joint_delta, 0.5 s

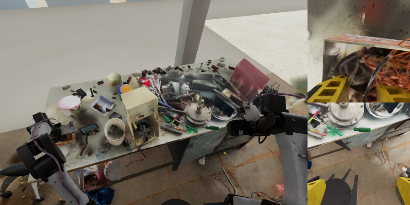R joints -12 76 97 -83 -5 -12, 273 -354 302, 47 -1 -88, 1 -100 1, 94. L joints 38 125 96 -40 12 101, 415 588 43, 40 4 -91, -83 -40 -39, 27. Camera -61 63 856, 67 -4 -74, -4 -100 2

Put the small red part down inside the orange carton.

L502497497524495501496
